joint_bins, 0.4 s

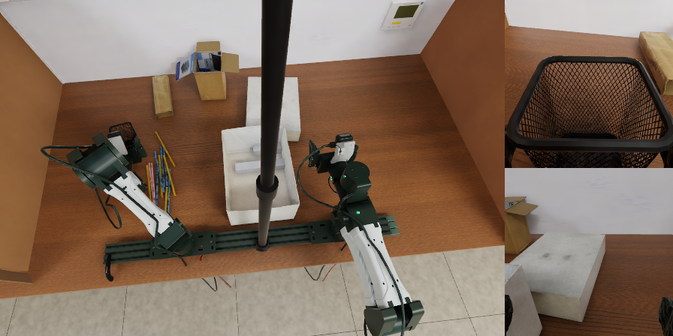R joints 6 0 0 -5 0 4, 240 -217 188, 99 12 -8, 12 -99 -5, 93. L joints 39 119 29 76 28 7, 376 459 77, 96 19 -22, 20 -98 0, 93. Camera -190 34 890, 46 -3 -89, -9 -100 -2

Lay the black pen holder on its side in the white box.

128 128 128 128 128 128 255 128 130 128 131 129 129 144
